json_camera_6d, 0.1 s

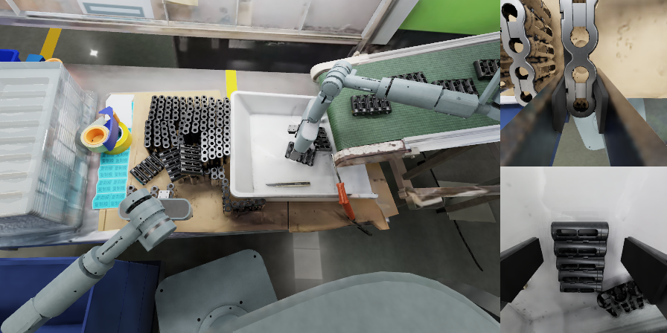R 171 -75 883, -12 41 90, 31 -85 43, 87. L -242 145 714, -13 28 95, 99 2 13, 22. Base. Head -21 67. Camera 792, 13 -41 -90
{"right": {"position": [0.171, -0.075, 0.883], "rotation": [-0.945, -0.326, 0.027, 0.305, -0.850, 0.429], "gripper": 0.087}, "left": {"position": [-0.242, 0.145, 0.714], "rotation": [-0.019, -0.961, 0.275, 0.991, 0.018, 0.132], "gripper": 0.022}, "base": [0.000, 0.000, 0.000], "head": [-0.358, 1.169]}

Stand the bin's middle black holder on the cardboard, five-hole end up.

{"right": {"position": [0.168, -0.067, 0.898], "rotation": [-0.945, -0.326, 0.028, 0.305, -0.850, 0.430], "gripper": 0.088}, "left": {"position": [-0.242, 0.148, 0.721], "rotation": [-0.022, -0.961, 0.276, 0.991, 0.015, 0.131], "gripper": 0.013}, "base": [0.000, 0.000, 0.000], "head": [-0.357, 1.168]}
